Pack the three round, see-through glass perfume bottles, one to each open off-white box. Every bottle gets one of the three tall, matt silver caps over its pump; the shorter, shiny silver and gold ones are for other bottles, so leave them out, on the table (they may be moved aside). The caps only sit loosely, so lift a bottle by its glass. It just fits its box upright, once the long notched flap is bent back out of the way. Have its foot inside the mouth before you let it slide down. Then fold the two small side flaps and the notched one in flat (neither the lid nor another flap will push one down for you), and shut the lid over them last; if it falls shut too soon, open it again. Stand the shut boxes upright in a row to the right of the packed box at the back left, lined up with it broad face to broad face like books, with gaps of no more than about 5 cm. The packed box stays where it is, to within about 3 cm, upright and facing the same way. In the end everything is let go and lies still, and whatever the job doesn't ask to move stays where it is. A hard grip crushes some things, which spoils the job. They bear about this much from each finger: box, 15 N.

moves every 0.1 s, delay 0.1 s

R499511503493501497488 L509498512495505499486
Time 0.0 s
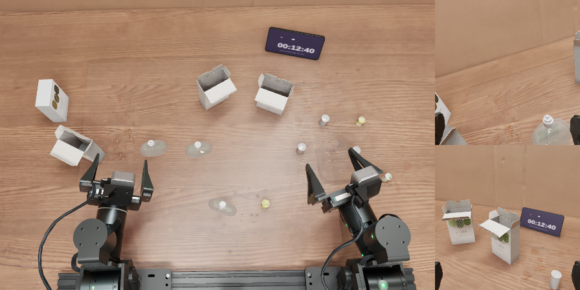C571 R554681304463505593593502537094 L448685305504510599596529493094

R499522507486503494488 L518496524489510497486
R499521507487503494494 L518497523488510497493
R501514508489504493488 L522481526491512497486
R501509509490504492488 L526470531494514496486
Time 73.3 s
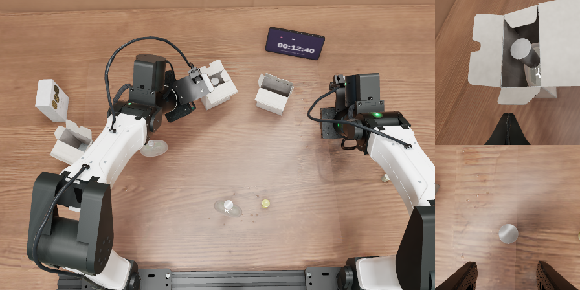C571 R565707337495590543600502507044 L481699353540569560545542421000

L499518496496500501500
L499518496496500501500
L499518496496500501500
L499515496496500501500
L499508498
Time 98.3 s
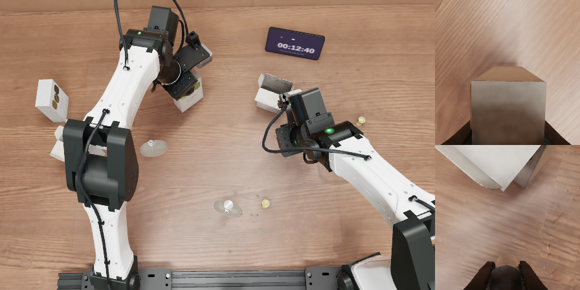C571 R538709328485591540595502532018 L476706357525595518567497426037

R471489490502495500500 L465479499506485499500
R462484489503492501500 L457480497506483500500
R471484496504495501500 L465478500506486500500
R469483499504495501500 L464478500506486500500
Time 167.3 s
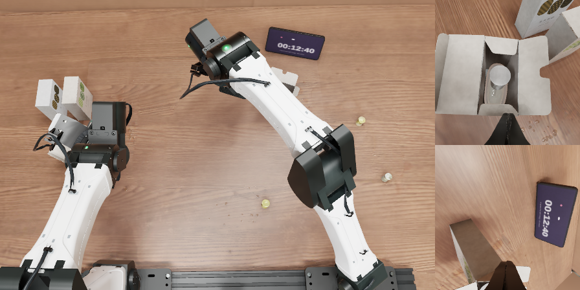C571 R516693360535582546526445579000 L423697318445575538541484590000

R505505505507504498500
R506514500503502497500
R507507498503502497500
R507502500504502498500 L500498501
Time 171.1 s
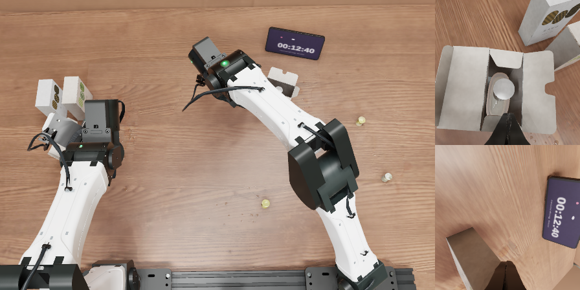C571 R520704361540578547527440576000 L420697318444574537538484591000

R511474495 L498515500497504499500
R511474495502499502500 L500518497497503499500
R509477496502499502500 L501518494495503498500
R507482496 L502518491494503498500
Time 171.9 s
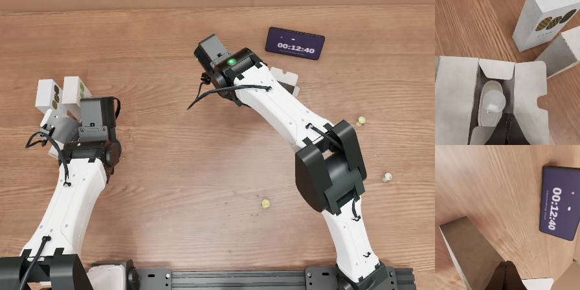C571 R523701360540578547528440575000 L418698321444573539540482590000

R503485498 L503500493498502499500
R501490499 L504490494499502499500
R500498499 L504482496501501499500
R500503499 L504478503505501499500
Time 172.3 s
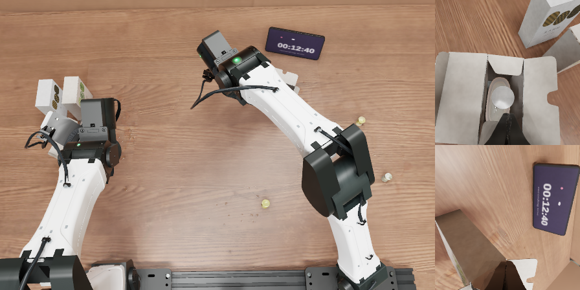C571 R524697359539578549528439574000 L418698319444575536540485591000

R500503499 L503477503506501501500
L503481500504500502500
L503482499503500502500
L503482500504500502500
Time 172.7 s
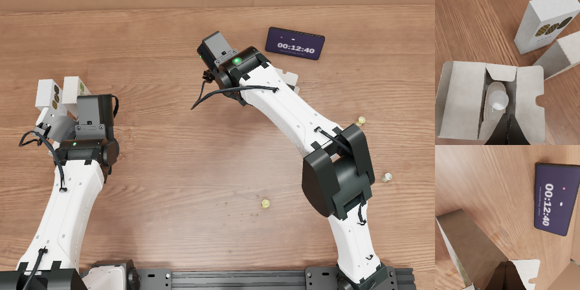C571 R524697359539578549528440575000 L419692320443573538539483590000

L502485500504500502500
L505490499504500504500
L507494499504499506500
L509497498505499507500
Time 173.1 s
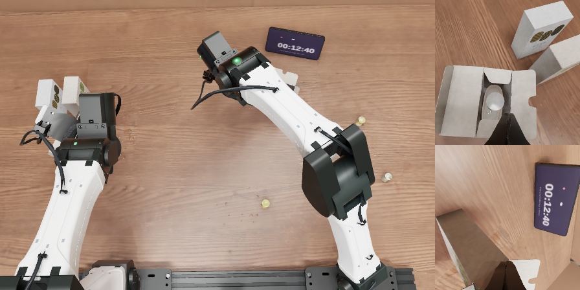C571 R524697359539578549528440575000 L420689320441570540540483590000

L505500496504498506500
L502504492501499504500
L500506490
L501506491
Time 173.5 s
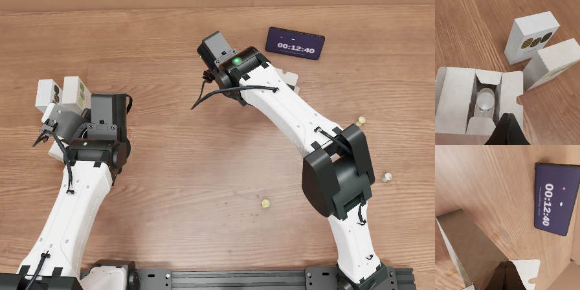C571 R524697359539578549528440575000 L421688321437565542540481590000

L501506492
L502507492
L501505495
L501503497
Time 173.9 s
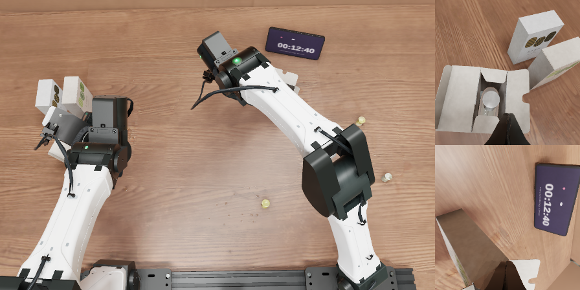C571 R524697359539578549528440575000 L421689320437565542540481590000

hold
hold
hold
hold
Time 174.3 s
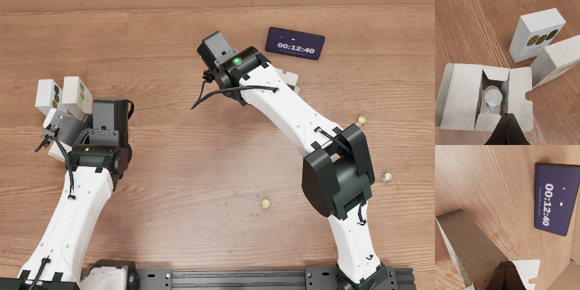C571 R524697359539578549528440575000 L421689319437565542540481590000

R502500499 L511505510499500503500
R504499498500499501500 L521509519498500506500
R505498497 L522510521498500507500
R507494496 L517504523503497508500
R509490496 L515497524507496508500
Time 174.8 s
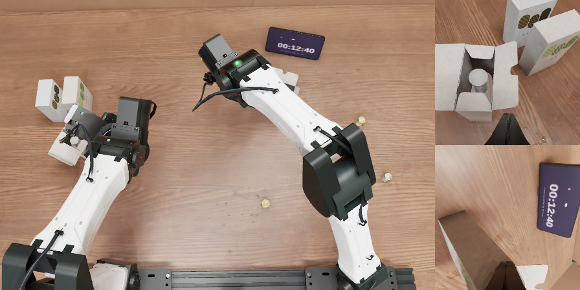C571 R524699359538579549528440575000 L428694322435564541544489589000

R511491496 L508510517505496506500
R511493496 L500523509502496504500
R509494497 L495520503500497503500
R509495497 L494524497499498502500
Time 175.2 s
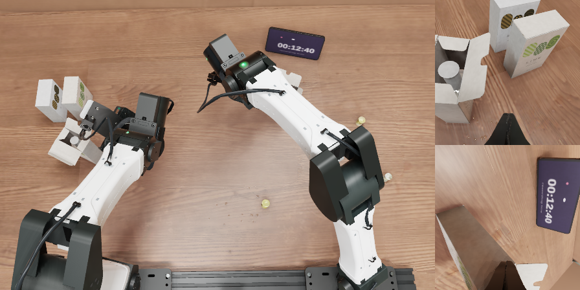C571 R526698358537578549528440574000 L431698328431558543543485589000

R509495497 L494522499501499500500
R510499496 L495518499
R510503496 L495514497496500501500
R508503496 L496509498496500501500
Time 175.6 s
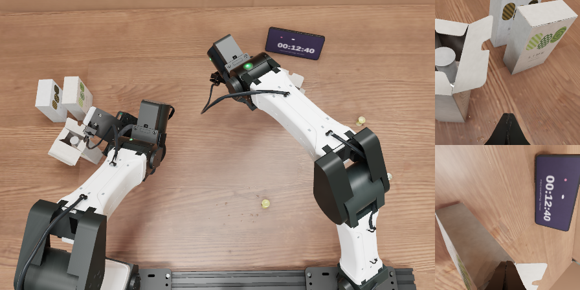C571 R528697358537578551529439574000 L431702328431556545543481588000

R507504496497500499500 L496508498496500501500
R504516496496500498500 L496508498496499501500
R501528495495500497500 L496507498496499501500
R502530494495501497500 L496506499497499501500
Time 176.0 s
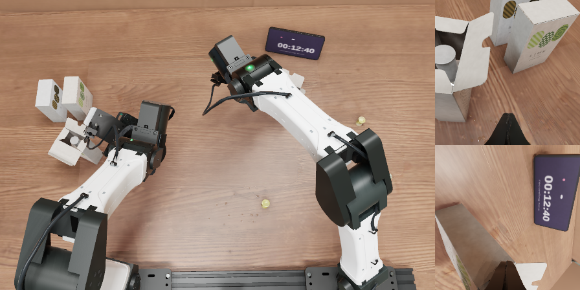C571 R528697358536578552529438573000 L431703328431556545543482589000

R502529494494500496500 L497503499
R501525495495500497500
R500525495495500497500
R499520496495500498500
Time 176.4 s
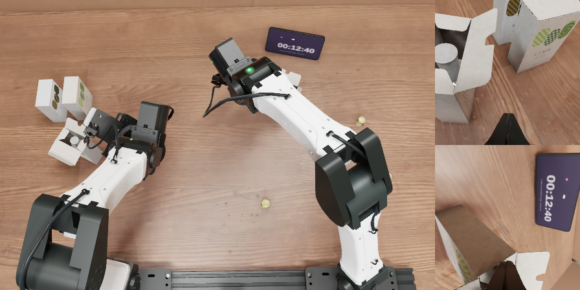C571 R528699358537577552528438573000 L430704327430557543542484589000

R498515498496500499500
R497500498497499500500
R496485497497498501500
R495479498498498501500
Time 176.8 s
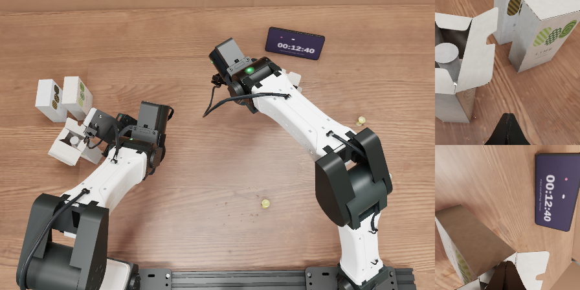C571 R529698357537578551528438574000 L430705327430557543542485589000

R499467503501499504500
R505458506503500505500
R507462505504500505500
R512472502502497511500
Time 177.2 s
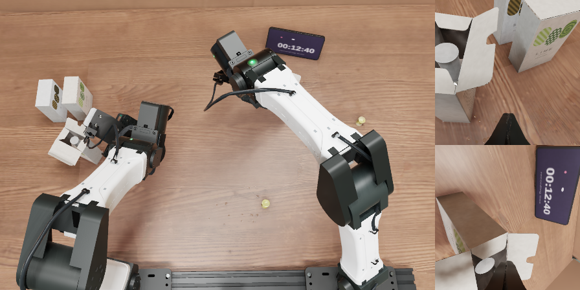C571 R530693356537579548529441575000 L430705327430557543542485589000

R515485496499492515500
R521496490495489518500
R521502486492486519500
R517505485491485521500
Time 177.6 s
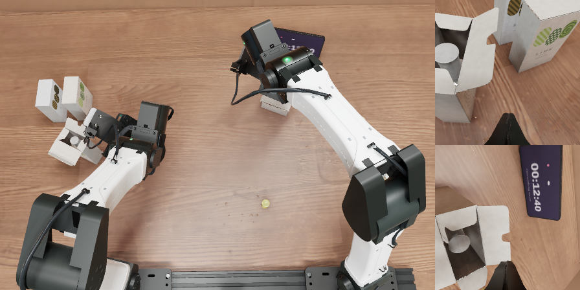C571 R538688357523583551536444575000 L430705327430557543542485589000

R513504485491483522500
R510502485492483523500
R509500486493482524500
R505499485494482525500
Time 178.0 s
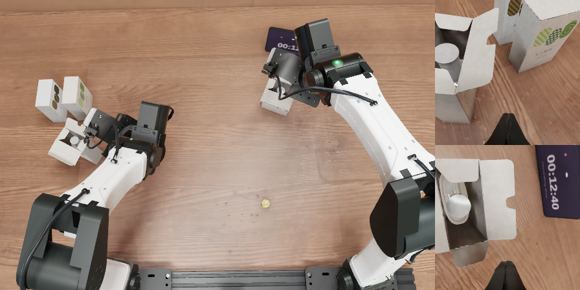C571 R548690353501589545539459582000 L430705327430557543542485589000

R502499484494481526500
R494498487496484519500
R488497491498487513500
R485506493499491507500
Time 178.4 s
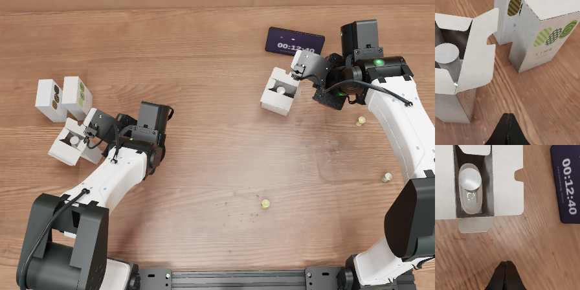C571 R553691351478590538538471588000 L430705327430557543542485589000

R487515494498494505500
R491520495498496503500
R492519497498496503500
R493518497497497502500
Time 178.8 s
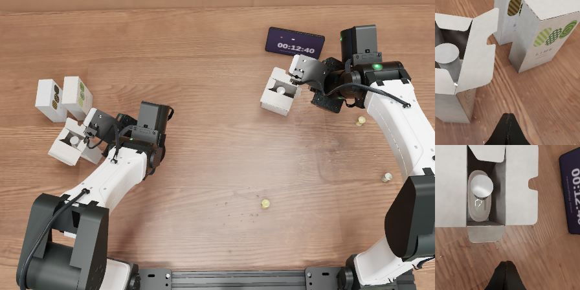C571 R552694350474589538535472589000 L430705327430557543542485589000

R494518497497497502500
R494519497498497501500
R495520496497498501500
R495520496497498501500
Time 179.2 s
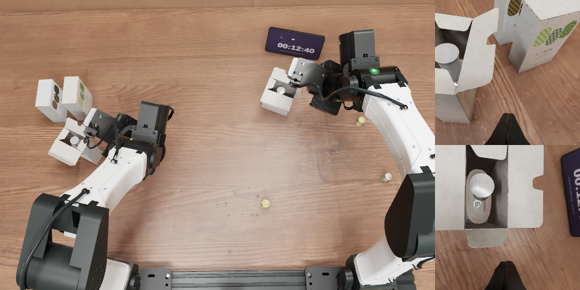C571 R551697350473588539535471589000 L430705327430557543542485589000

R495519497498498500500
R496518496497498500500
R496516496497498500500
R495513497497498500500
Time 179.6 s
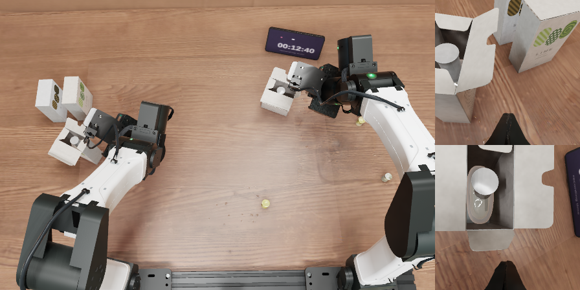C571 R551699350473588540535470589000 L430705327430557543542485589000

R495512497497498500500
R495511497497498500500
R496511496497498500500
R496511496497498500500
R496510497497498500500
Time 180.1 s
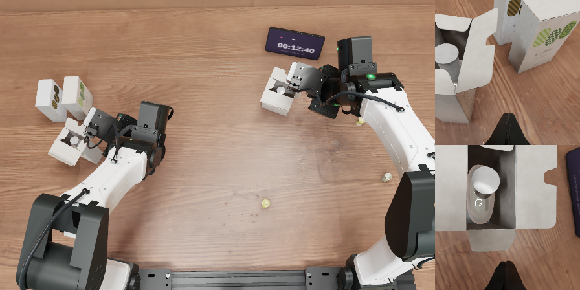C571 R552700350473588539535471589000 L430705327430557543542485589000

R496508498
R496504499
R497501499
R498500499
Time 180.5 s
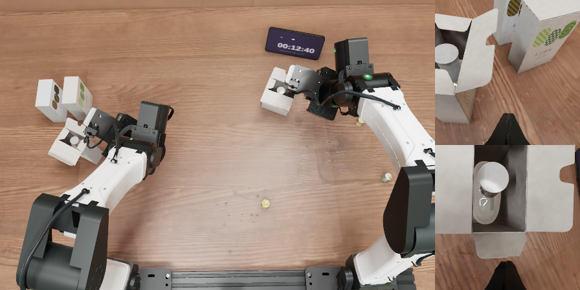C571 R551702350473589537534472590000 L430705327430557543542485589000

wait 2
R496494502 L494501503
R493488504501501501500 L488503505499501500500
R492485506 L488495508501501499500
R492481510 L492488508501503499500
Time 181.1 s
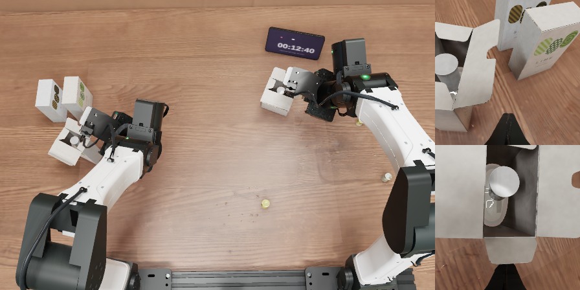C571 R549702348472589535532474591000 L427704328429556543540483590000

R494481510502502501500 L497485504501504498500
R495483509 L500482501501504498500
R497486508 L500484495501503498500
R499488508502502500500 L499488492500503498500
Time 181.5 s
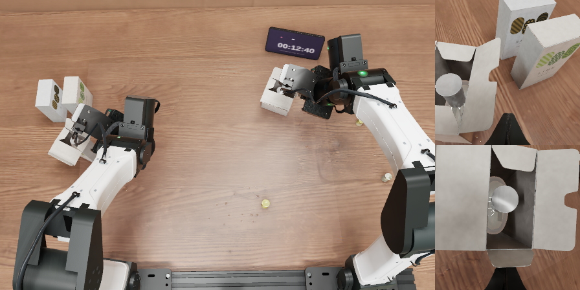C571 R547700349472589535531474591000 L425701328429556542541484590000

R500489508502502500500 L500492494500503498500
R500489508502503500500 L500493496500503499500
R501489508502503500500 L500494497
R501489508502503500500 L499493498500502498500
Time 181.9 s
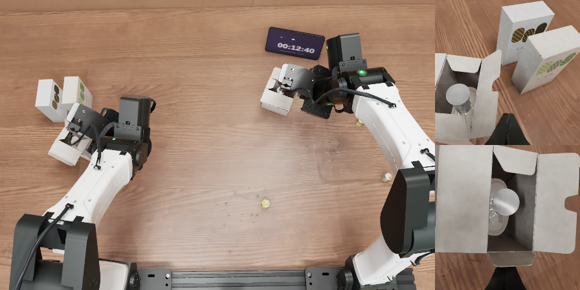C571 R547700349472589534531475592000 L424698328429556543541484590000

R502491507502502500500 L499491499501502498500
R502496504 L501491501502502498500
R502499502 L500492501501503498500
L498493499500502499500
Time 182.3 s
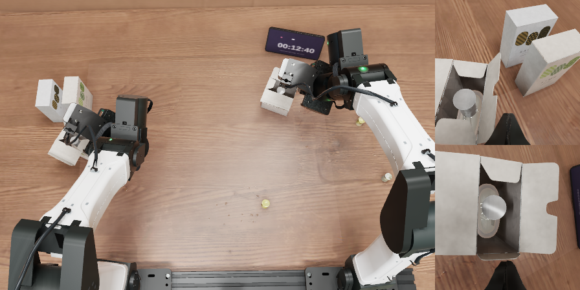C571 R547697351472589536533473591000 L422697327429556542541485590000

L498494499
L501495500
L502495501501503498500
L503495501501503498500
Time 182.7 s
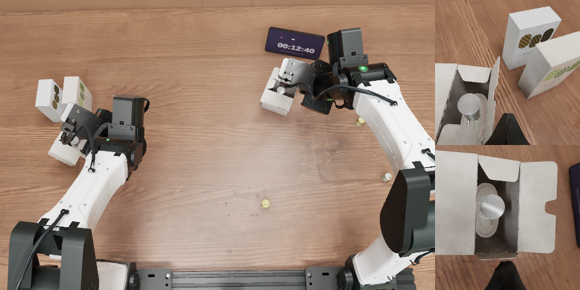C571 R547697351472589536533473591000 L421697326428556541541486590000

L503495501501503498500
L503495501501502498500
L503496501
L502498501
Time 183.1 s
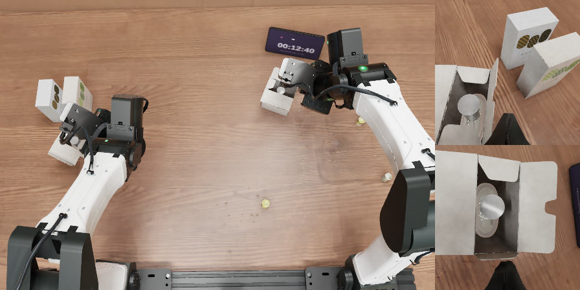C571 R547697351472589536533473591000 L421696326429557542542485590000

L501498502
L501498501
hold
hold
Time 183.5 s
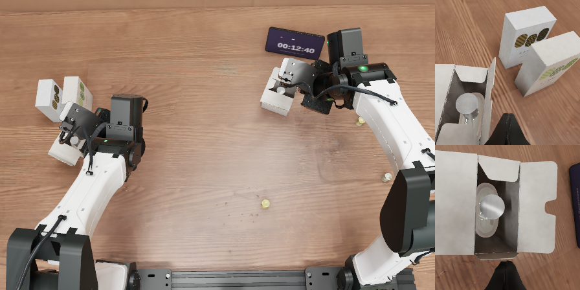C571 R547697351472589536533473591000 L422696326430557543542485589000

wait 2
R496501502500500499500 L496501494
R492502504499501498500 L491502489
R490503504 L489505485
R488502503 L489513481496501501500
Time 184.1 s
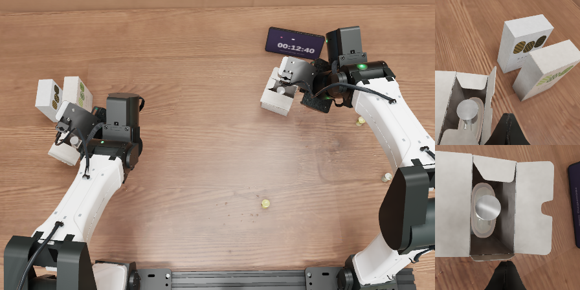C571 R546698352473589536533473590000 L420693326430556545542481589000

R488501503 L493523481494501501500
R487500504501500500500 L495529483493501500500
R489502503 L497536485492501500500
R490503502 L498540487491501500500
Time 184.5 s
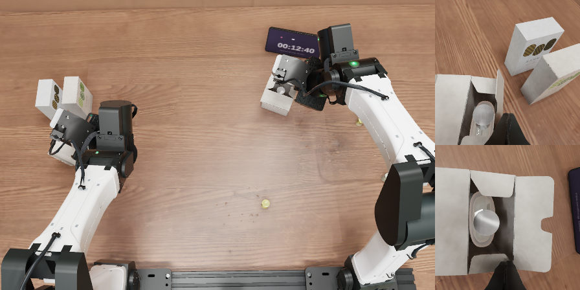C571 R544698353474590536533473590000 L418695323430555545542481589000

R493507499499500501500 L499536488491501500500
R494510495498500500500 L499530488491501500500
R496514495 L499514491495500500500
R497517495 L499504494498500500500
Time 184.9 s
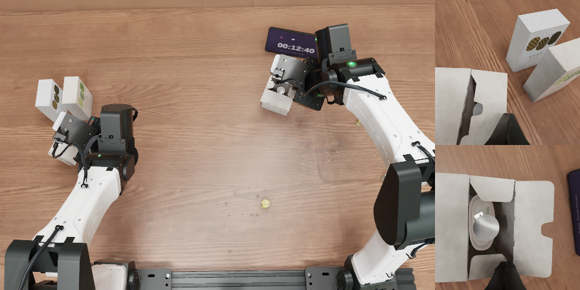C571 R543698354474589537534472590000 L418698323430555545543482589000

R498520493497499501500 L499490493499500499500
R500522490496498501500 L498476493
R500523489495498501500 L499472495505501494513
R500522487495498501500 L501475498509502489513
